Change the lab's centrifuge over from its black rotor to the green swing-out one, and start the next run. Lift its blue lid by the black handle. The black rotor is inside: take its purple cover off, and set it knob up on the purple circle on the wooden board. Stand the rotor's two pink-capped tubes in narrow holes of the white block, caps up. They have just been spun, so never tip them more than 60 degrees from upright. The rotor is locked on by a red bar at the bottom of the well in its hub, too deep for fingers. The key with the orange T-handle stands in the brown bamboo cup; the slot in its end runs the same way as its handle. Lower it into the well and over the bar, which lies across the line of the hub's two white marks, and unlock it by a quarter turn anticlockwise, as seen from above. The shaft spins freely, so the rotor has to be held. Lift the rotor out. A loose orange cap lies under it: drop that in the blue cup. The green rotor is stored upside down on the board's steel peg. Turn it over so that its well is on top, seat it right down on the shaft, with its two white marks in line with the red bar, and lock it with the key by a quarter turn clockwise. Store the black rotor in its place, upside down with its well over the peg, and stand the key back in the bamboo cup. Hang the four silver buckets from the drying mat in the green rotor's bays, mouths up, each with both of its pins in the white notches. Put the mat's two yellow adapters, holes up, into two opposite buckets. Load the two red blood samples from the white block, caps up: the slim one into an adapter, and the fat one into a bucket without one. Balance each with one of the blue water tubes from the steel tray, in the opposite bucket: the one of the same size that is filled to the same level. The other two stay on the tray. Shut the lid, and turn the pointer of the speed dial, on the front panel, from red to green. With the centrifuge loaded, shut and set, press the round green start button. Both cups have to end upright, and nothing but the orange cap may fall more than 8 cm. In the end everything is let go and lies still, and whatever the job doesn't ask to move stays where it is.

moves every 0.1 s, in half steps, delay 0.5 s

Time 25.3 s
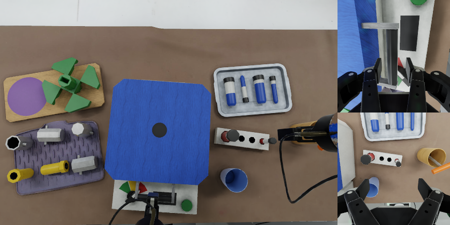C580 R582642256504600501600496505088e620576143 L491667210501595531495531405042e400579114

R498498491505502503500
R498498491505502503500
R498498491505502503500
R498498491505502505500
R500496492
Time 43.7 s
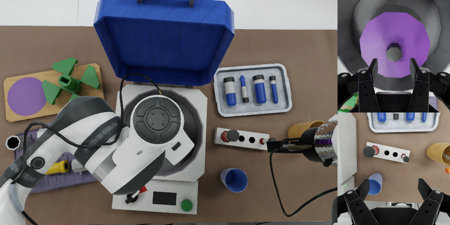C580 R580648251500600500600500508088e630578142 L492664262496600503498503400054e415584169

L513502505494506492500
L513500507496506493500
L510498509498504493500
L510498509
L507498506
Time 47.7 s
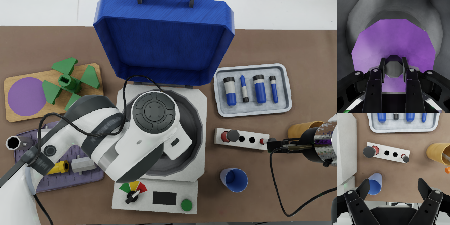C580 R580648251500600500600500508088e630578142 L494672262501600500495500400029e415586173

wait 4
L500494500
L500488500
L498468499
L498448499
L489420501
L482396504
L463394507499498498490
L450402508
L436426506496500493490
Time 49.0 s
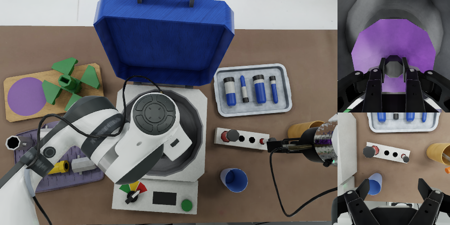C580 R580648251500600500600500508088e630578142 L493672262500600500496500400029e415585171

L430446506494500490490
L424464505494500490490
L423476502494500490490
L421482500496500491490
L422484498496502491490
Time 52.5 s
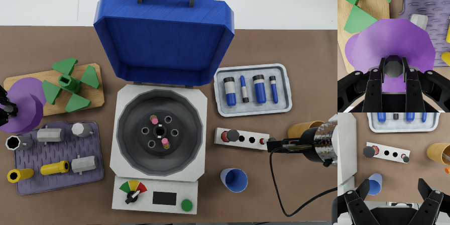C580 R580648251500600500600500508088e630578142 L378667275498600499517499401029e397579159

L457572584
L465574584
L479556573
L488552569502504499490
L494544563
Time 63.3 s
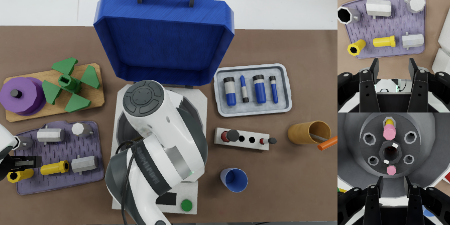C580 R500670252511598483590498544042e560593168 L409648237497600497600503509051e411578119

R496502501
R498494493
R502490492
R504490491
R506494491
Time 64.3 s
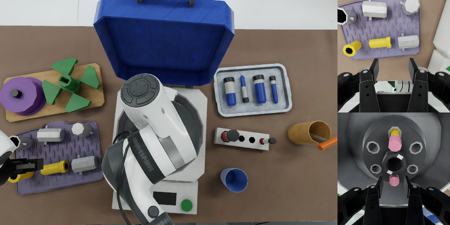C580 R497674255510598481588500547042e558596171 L411647236500600500600500509051e412579116

R505498495
R505500495
R503502495
R503504497
hold
L501496502
L501496502
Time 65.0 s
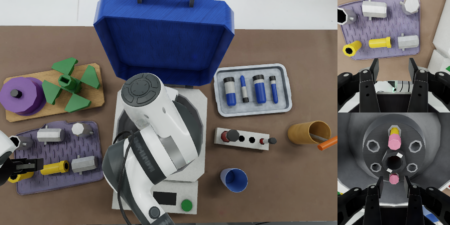C580 R497673255510598481588500547042e558595171 L411647236500600500600500509051e412579116

L499496502
hold
hold
hold
hold
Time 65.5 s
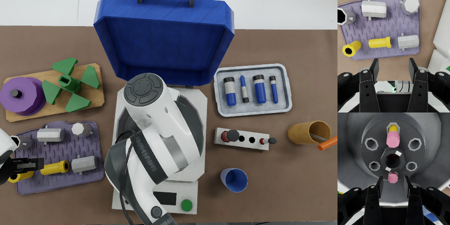C580 R498674254510597480589500546042e559595170 L411647236500600500600500509051e411579117

hold
hold
hold
R502508499
R503518497
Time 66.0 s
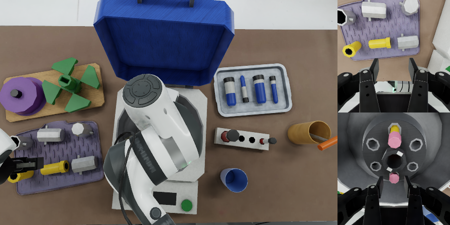C580 R498674254510598481589500546042e559595170 L411647237500600500600500509051e411579117

R503516497
R503518497
R503518497
R503518497
R503518497
R503518497
R503516497
R503510497
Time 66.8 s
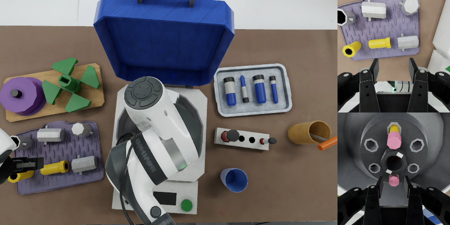C580 R498677254510598481589500546042e558595170 L411647237500600500600500509051e411579117

R501504498
hold
hold
R500498500500498500460
R500498500500500500460
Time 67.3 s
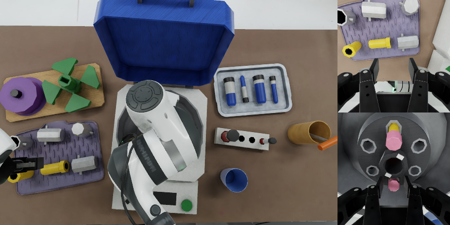C580 R498681253510598481589500546042e558595170 L411647237500600500600500509051e411579117

R500500500500500500460
R500500500501500498475
R500500500501500498480
R500500500501500498480
R502500501501500498480
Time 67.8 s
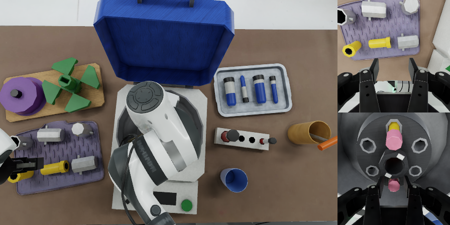C580 R498680253510598481589500546023e558595169 L411647237500600500600500509051e411579117

hold
hold
hold
hold
hold
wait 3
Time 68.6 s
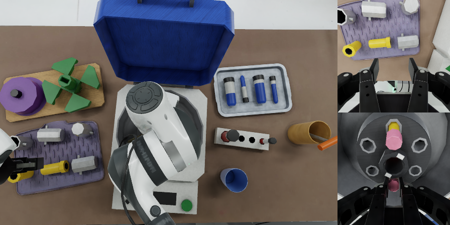C580 R498680253510598481589500546020e558595169 L411647237500600500600500509051e411579117

R498496501
R497490503
R493474511
R490458516
R489434526501498502490
R491418533
R505412535503494505490
R520412532503492505490
R544426522504488507490
R563438512506484510490
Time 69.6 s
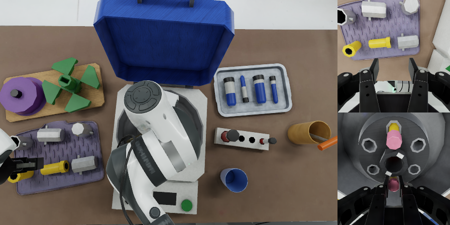C580 R498675254510598482589499546020e559594170 L411647237500600500600500509051e411579117

R579452498505480512490
R588468488505480514490
R592482479505480514490
R593492471505480514490
R591498468504480516490
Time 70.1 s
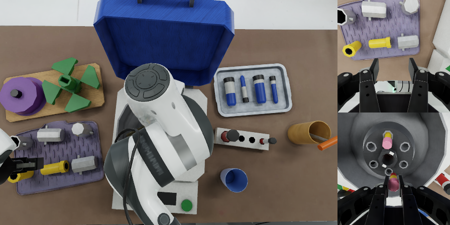C580 R502661259509599486588499548020e563592170 L411647237500600500600500509051e411579117

R592502466506480516490
R593504469506480516490
R593506469506480516490
R591510470506480516490
R590512472506480516490
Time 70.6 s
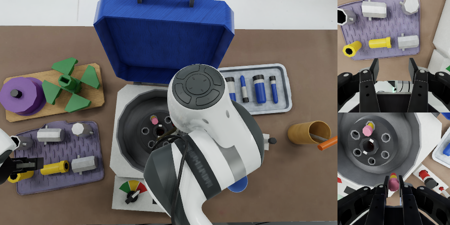C580 R518656259506599491584500555020e577583164 L411647237500600500600500509051e411579117

R590514474508480517490
R589516476508480517490
R590520480508482517490
R591522483508482517490
R590528487508482517490
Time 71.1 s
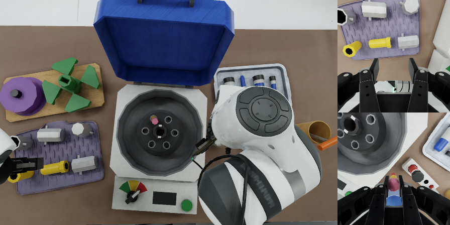C580 R537657255501600497578501562020e598576156 L411647237500600500600500509051e411579117

R590532488509482515490
R584540493510482515490
R580546496510482515490
R572556502510482515490
R564562509510484515490
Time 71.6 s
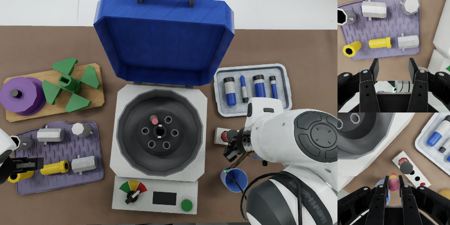C580 R552660253497600502573501568020e614575150 L411647237500600500600500509051e411579117

R549568517511484513490
R536566520510486511490
R524552519508488508490
R515544521507490506490
R510538523505492505490
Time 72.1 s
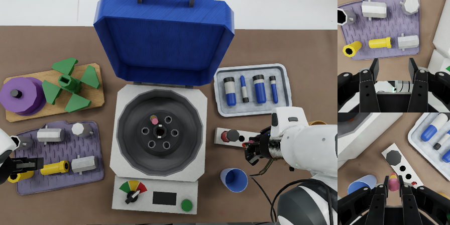C580 R566670253491599507567501574020e625577145 L411647237500600500600500509051e411579117

R509536527505492503490
R509534529503494503490
R509526527
R510524525
R510524525
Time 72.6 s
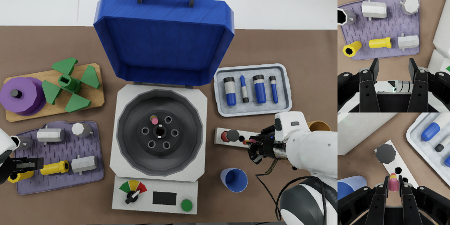C580 R569680254485598511562500578020e628578145 L411647237500600500600500509051e411579117

R510526525
R510528525
R509528527
R508522525
R508516525
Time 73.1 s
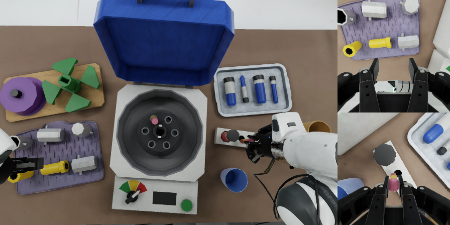C580 R569684255484598512560500580020e627578147 L411647237500600500600500509051e411579117

R510510523
R511508521
R511506521
R511506521
R511504521
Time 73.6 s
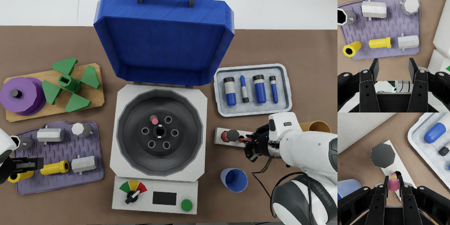C580 R569687256484598512560500580020e626577149 L411647237500600500600500509051e411579117

R508502519
R503498513
R498496508
R497498503
hold
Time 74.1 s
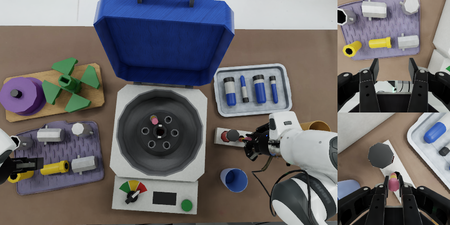C580 R570688257483598512560501580020e625577149 L411647237500600500600500509051e411579117

hold
R501498496
R501498496
R501498496
R501498496
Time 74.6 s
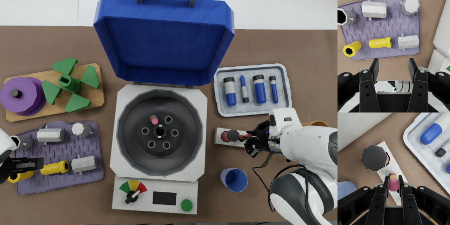C580 R570688259484598512560500580020e622577151 L411647237500600500600500509051e411579117

R501498496
R501498496
R501498496
R501498496
R501498496
R501498496
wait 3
R503502497
R507508498
R507512496
R505518495
R499522496502498501490
R495524495
R495528497504498499490
R495532497
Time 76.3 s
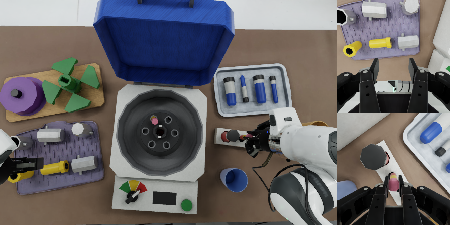C580 R571688259484598512561500580020e622577151 L411647237500600500600500509051e411579117

R494534498505498497490
R496536501503498497490
R497536503503498495490
R496534507503498495490
R496530507503498495490
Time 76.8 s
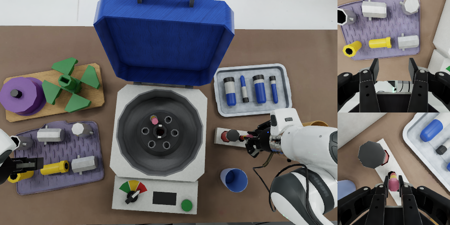C580 R571690258484598512561500580020e622577151 L411647237500600500600500509051e411579117

R496526507503498495490
R498522508
R498520508
R498520508
R498518508
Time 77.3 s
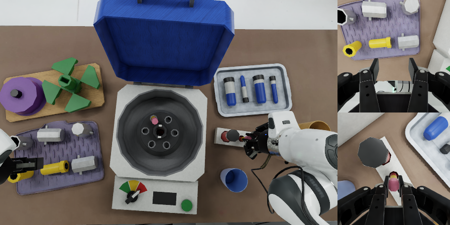C580 R571692257484598512560500580020e622577151 L411647237500600500600500509051e411579117

R498514506
R499508504
hold
hold
hold
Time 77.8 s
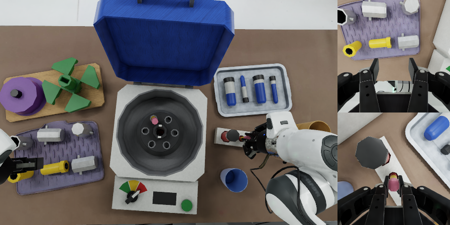C580 R570695258485598513560499580020e620577152 L411647237500600500600500509051e411579117

R504498501500500500518
R502498501500500500518
R502498501500500500518
R502498501500500500510
hold
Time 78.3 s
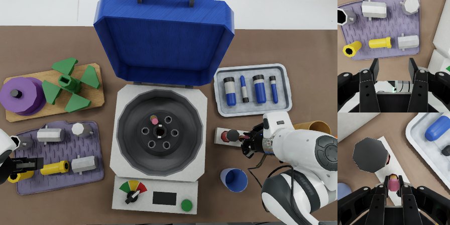C580 R570695258486598513559498580020e618576153 L411647237500600500600500509051e411579117

hold
hold
hold
hold
hold
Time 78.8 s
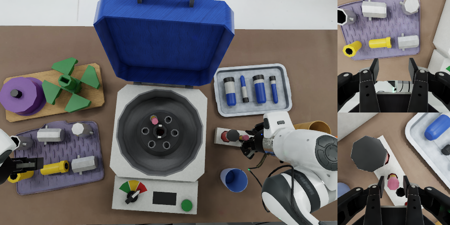C580 R570696258486598513560498580038e618576153 L411647237500600500600500509051e411579117

hold
R500488500
R501478498
R501454488500502500500
R504432476500504500500
R494408461498510501500
R480392449499516504500
R457392450500518506500
R442400454501520504500
R432422468501520502500
R430440482500520500500
R429456494501518498500
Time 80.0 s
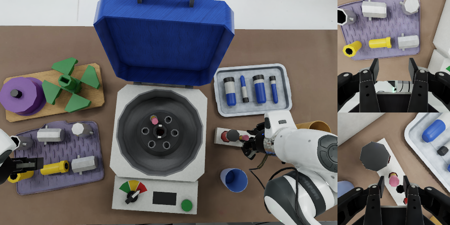C580 R569687257488598513561497579038e621576150 L411647237500600500600500509051e411579117

R423464501499518498500
R419472508499520498500
R414478513497520497500
R412486518497520497500
R411488522497520495500
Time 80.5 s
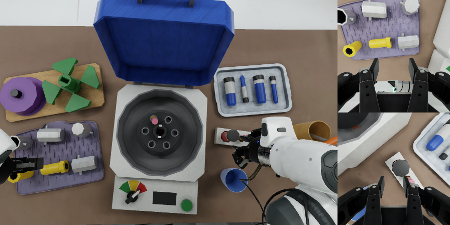C580 R554672252485598516568498574038e624577145 L411647237500600500600500509051e411579117

R411490524497522495500
R410490526497522495500
R408492526497522495500
R410492528497520495500
R410496528497520495500
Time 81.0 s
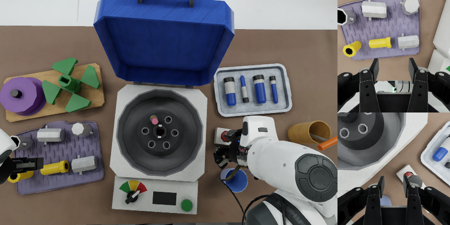C580 R539668253485597517572500569038e617576148 L411647237500600500600500509051e411579117

R409496530497520495500
R409500530497522497500
R409502532499522498500
R411506532499522498500
R413510533499520496500
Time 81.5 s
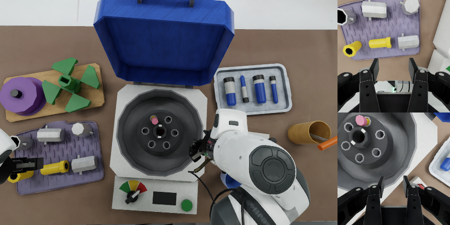C580 R522666257486597518578500563038e602575153 L411647237500600500600500509051e411579117

R438508525497518495500
R444512525499516496500
R449514522499516498500
R451512520498516499500
R465508514498514499500
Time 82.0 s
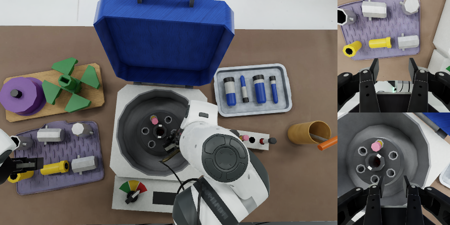C580 R506667262487597519583501556038e587578157 L411647237500600500600500509051e411579117

R472510513499514498500
R476512512497512497500
R479512511496512499500
R480512511498512499500
R482512512498512499500
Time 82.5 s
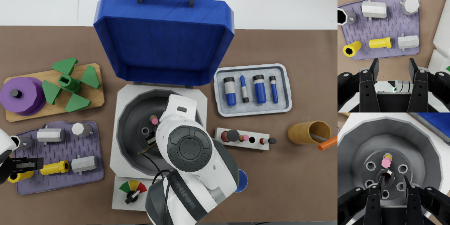C580 R496670265488597519585500553038e577581160 L411647237500600500600500509051e411579117

R483512510498512499500
R482512512498512499500
R484510512498510499500
R489506512498510499500
R494502509498510499500
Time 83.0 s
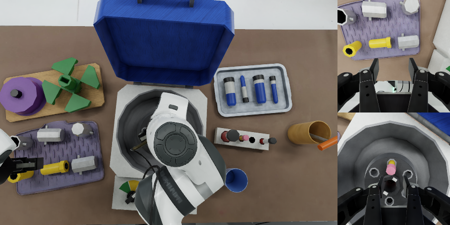C580 R493672266489598519586499551038e572584161 L411647237500600500600500509051e411579117

R496500507498510501500
R497498505498510501500
R497498503498508501500
R499498504498506499500
hold
